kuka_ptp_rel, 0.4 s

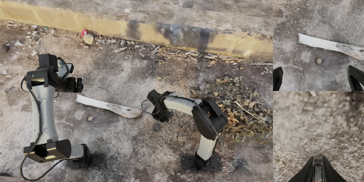R joints 41 105 66 -51 0 65, 237 -105 35, -1 0 -100, -42 -91 0, 13. L joints 12 77 99 -83 6 11, 279 350 321, 49 -1 -87, -1 -100 1, 98. Camera -166 5 941, 56 4 -83, 3 -100 -3

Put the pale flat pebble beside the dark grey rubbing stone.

R: PTP_REL {A1 0.16, A2 0.94, A3 -1.56, A4 2.61, A5 0.00, A6 0.16}
R: GRIP(0.0)
